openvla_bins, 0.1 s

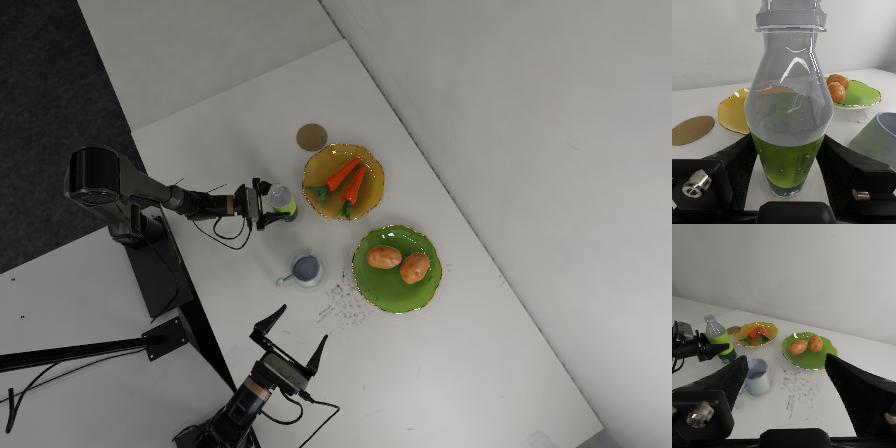R -69 210 679, 56 -70 45, 82 54 -17, 99. L -141 -59 901, 95 -6 32, 15 95 -26, 62. Camera 955, 0 -26 -96

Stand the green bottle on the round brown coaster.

128 128 128 128 128 128 254 128 128 127 128 128 128 53
